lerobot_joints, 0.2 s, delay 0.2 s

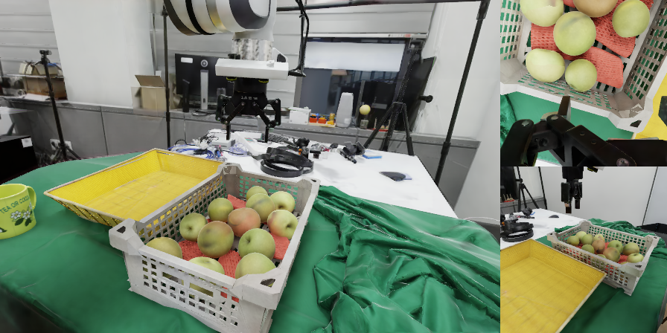R joints -8 21 3 -111 0 132 -26, 615 -58 214, 0 0 -100, -35 94 0, 87. Camera 93 -297 357, 86 38 -34, 42 -91 5
{"j1.pos": -8.3, "j2.pos": 21.1, "j3.pos": 3.0, "j4.pos": -111.0, "j5.pos": -0.3, "j6.pos": 131.7, "j7.pos": -25.6, "grip.pos": 99}

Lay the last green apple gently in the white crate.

{"j1.pos": -8.3, "j2.pos": 21.4, "j3.pos": 3.0, "j4.pos": -110.5, "j5.pos": -0.3, "j6.pos": 131.6, "j7.pos": -25.5, "grip.pos": 100}
